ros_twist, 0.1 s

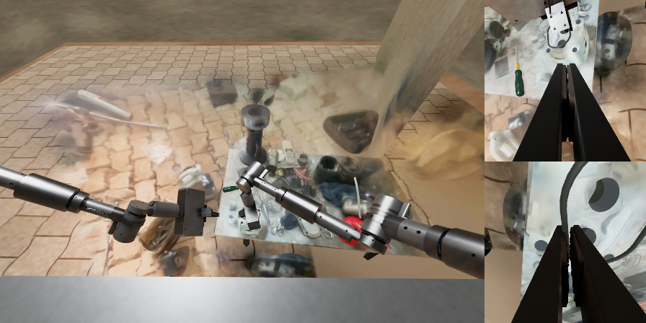R 483 -44 105, 10 -16 -98, 98 17 7, 2. L 434 112 232, 32 -56 -77, -93 -2 -37, 0. Base. Camera 85 2 920, 67 1 -74, 1 -100 0

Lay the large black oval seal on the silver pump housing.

right_twist: {linear: {x: 0.000, y: 0.000, z: 0.000}, angular: {x: 0.00, y: 0.00, z: 0.00}}
right_gripper: {position: 0.001}
left_twist: {linear: {x: 0.000, y: 0.000, z: 0.000}, angular: {x: 0.00, y: 0.00, z: 0.00}}
left_gripper: {position: 0.000}
cmd_vel: {linear: {x: 0.000, y: 0.000}, angular: {z: 0.00}}
